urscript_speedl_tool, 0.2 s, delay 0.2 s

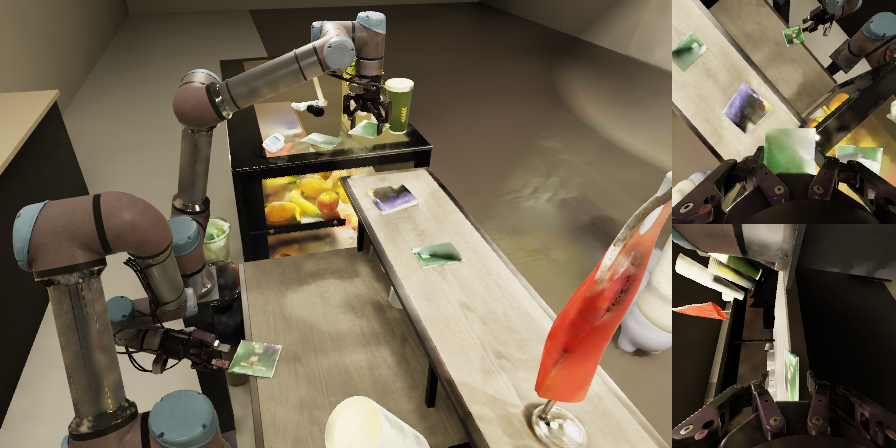R -285 997 790, 97 17 -16, -17 99 2, 62. L 94 553 1264, 0 100 0, -88 0 48, 81. Camera 1019, 0 58 82, 100 -1 0

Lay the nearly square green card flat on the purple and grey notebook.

speedl(in_tool([0.001, -0.002, 0.024, 0.00, 0.00, 0.00]), a=5) # right
rq_move(87) # right
speedl(in_tool([0.000, 0.000, 0.000, 0.00, 0.00, 0.00]), a=5) # left
rq_move(136) # left
